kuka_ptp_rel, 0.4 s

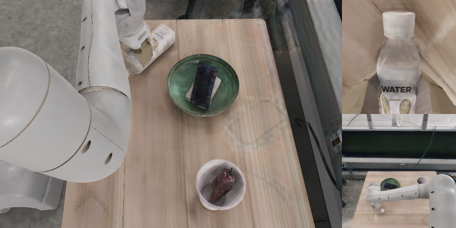R joints -8 66 88 96 -75 78 44, 454 171 39, 12 13 -98, -72 69 0, 60. Camera 505 -377 731, 4 45 -89, 100 -7 0

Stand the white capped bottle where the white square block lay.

PTP_REL {A1 -0.27, A2 -0.64, A3 0.58, A4 -0.12, A5 0.76, A6 0.47, A7 -0.33}
GRIP(29.8)
